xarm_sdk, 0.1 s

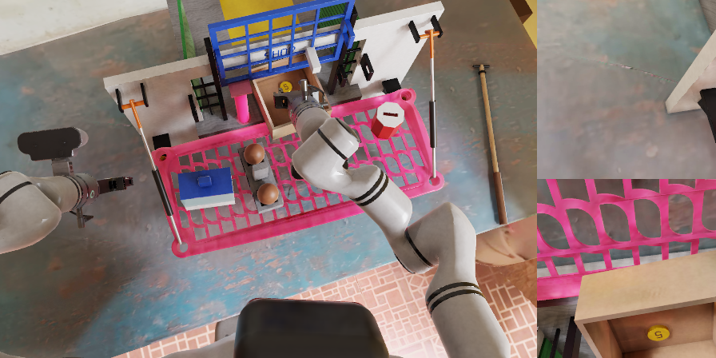R 536 -8 224, 66 12 -74, -17 98 1, 42. L 344 352 177, 35 0 -93, 13 -99 5, 49. Camera 117 27 992, 29 1 -96, 3 -100 0
right.set_servo_cartesian([536.4, -7.8, 223.9, 179.3, 42.4, -170.6])
right.set_gripper_position(553)
left.set_servo_cartesian([343.7, 351.6, 176.7, 177.2, -20.6, 8.4])
left.set_gripper_position(650)

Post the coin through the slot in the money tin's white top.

right.set_servo_cartesian([563.4, -3.9, 186.2, 179.8, 42.6, -170.2])
right.set_gripper_position(555)
left.set_servo_cartesian([343.6, 351.6, 176.7, 177.2, -20.6, 8.5])
left.set_gripper_position(664)
